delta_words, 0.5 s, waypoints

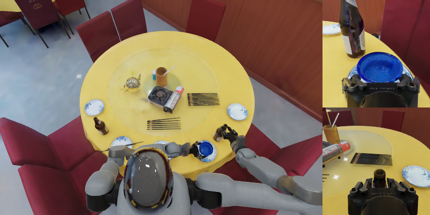R 416 1159 542, -10 50 86, 99 0 11, 37. L 306 1323 431, 85 50 17, 19 0 -98, 88. Camera 1352, -1 86 52, 100 1 0

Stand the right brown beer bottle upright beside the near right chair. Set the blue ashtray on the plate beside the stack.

R down 2 near 1 tipaway 0 open 23 L down 1 near 2 tipaway 0 open 13
